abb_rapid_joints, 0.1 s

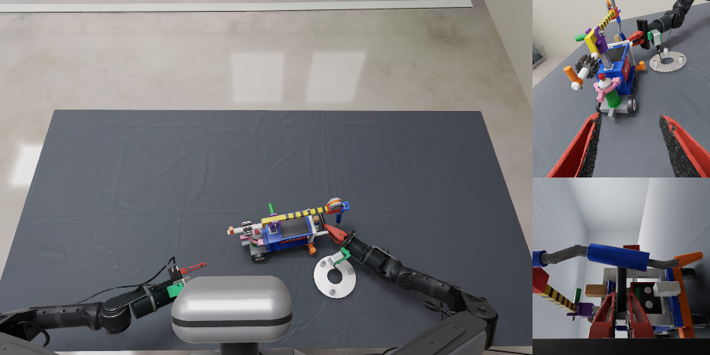R joints -6 116 -78 -38 37 -86, 432 -254 112, 61 79 3, 1 3 -100, 12. L joints -2 111 -23 94 31 -39, 267 113 216, 43 -84 -33, -89 -35 -29, 49. Camera 65 -30 1208, 45 -3 -89, -3 -100 2
T_ROB_R: MoveAbsJ [-6.3,116.2,-78.3,-38.4,36.8,-86.5], vmax, fine, tool0;
T_ROB_R: g_MoveTo 11.7;
T_ROB_L: MoveAbsJ [-1.9,111.3,-22.9,93.6,30.6,-39.3], vmax, fine, tool0;
T_ROB_L: g_MoveTo 48.8;

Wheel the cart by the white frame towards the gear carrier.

T_ROB_R: MoveAbsJ [-6.0,115.0,-79.7,-38.6,37.2,-85.5], vmax, fine, tool0;
T_ROB_R: g_MoveTo 0.0;
T_ROB_L: g_MoveTo 49.7;
